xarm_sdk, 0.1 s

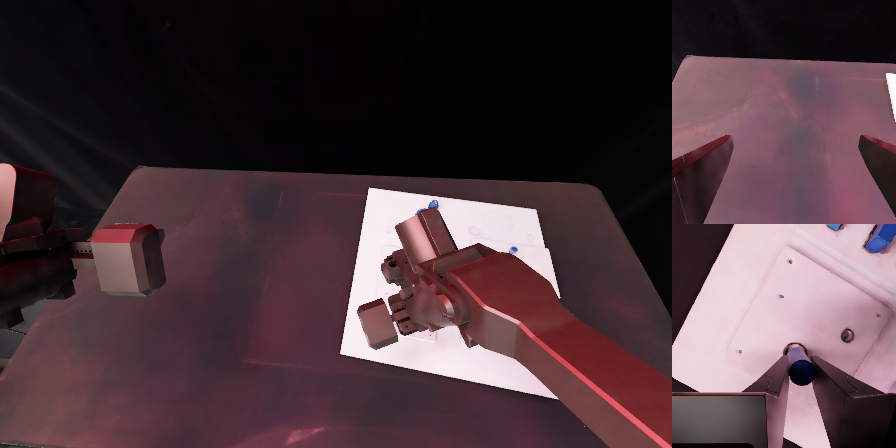R 338 -120 59, 23 9 -97, 36 -93 0, 12. L 348 246 273, 75 -2 -66, -1 -100 1, 86. Camera 185 -16 545, 56 4 -83, 3 -100 -3
right.set_servo_cartesian([337.9, -119.9, 58.8, -179.9, -14.3, 21.0])
right.set_gripper_position(118)
left.set_servo_cartesian([347.9, 246.2, 273.1, 179.0, -48.7, 0.2])
left.set_gripper_position(850)

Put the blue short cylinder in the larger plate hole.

right.set_servo_cartesian([337.9, -120.1, 54.1, -179.9, -14.1, 21.0])
right.set_gripper_position(57)
left.set_servo_cartesian([347.9, 246.2, 273.1, 178.9, -48.8, 0.3])
